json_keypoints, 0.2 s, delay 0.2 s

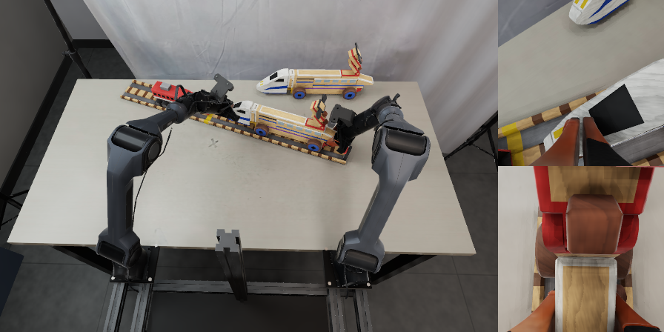R 412 -294 56, 17 47 -86, 94 -33 0, 31. L 525 56 89, 59 -39 -71, -63 -77 -10, 2. Camera -192 -49 903, 50 3 -86, 3 -100 -2
{"right": {"points": [391.9, -350.7, 159.6, 387.9, -285.5, 55.7, 436.2, -302.2, 55.9]}, "left": {"points": [454.0, 102.4, 173.2, 518.0, 46.9, 87.5, 532.1, 64.3, 89.7]}}

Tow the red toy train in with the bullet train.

{"right": {"points": [391.9, -350.8, 159.5, 394.4, -287.7, 55.7, 429.6, -299.9, 55.8]}, "left": {"points": [454.7, 103.1, 169.4, 518.8, 49.2, 82.8, 532.6, 66.6, 85.0]}}
